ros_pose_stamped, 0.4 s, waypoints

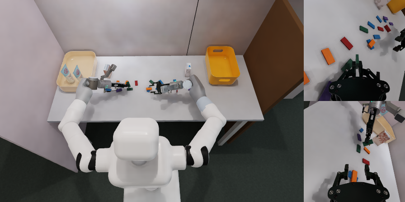R 539 -65 90, 13 92 -37, 77 14 63, 39. L 598 117 61, 29 -80 -53, -61 -58 54, 6. Camera -193 -46 1184, 50 -1 -87, -3 -100 -1
right_pose: {position: {x: 0.5388, y: -0.0651, z: 0.0900}, orientation: {x: -0.387, y: -0.731, z: -0.529, w: 0.189}}
right_gripper: {position: 0.0387}
left_pose: {position: {x: 0.5980, y: 0.1175, z: 0.0611}, orientation: {x: 0.844, y: -0.231, z: 0.282, w: 0.394}}
left_gripper: {position: 0.0061}

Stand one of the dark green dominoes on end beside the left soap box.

right_pose: {position: {x: 0.5721, y: -0.1530, z: 0.0649}, orientation: {x: -0.598, y: -0.624, z: -0.465, w: 0.191}}
right_gripper: {position: 0.0378}
left_pose: {position: {x: 0.6572, y: 0.1858, z: 0.0548}, orientation: {x: 0.883, y: -0.129, z: 0.397, w: 0.214}}
left_gripper: {position: 0.0000}
